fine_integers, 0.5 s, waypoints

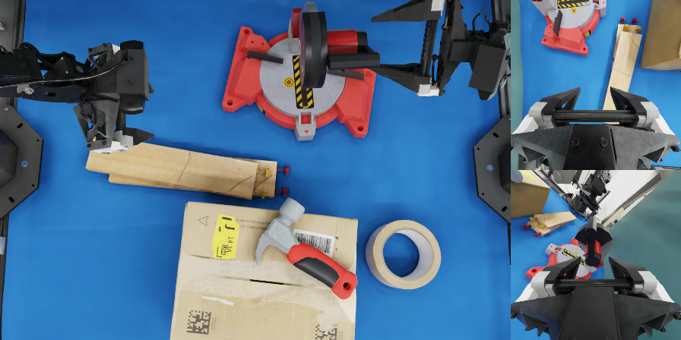R 165 -178 165, 9 98 -18, 71 6 70, 63. L 71 179 106, 10 -49 -86, -99 -6 -9, 67. Camera -178 7 784, 23 0 -97, 2 -100 1
16505,-17796,16476,-9004,-19253,-16721,6275,7112,17909,10622,19996,-19289,6211,6669

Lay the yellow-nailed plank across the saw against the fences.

15296,-21380,16124,-11386,-19192,-17050,6274,2484,25098,6447,18037,-20990,5057,6760
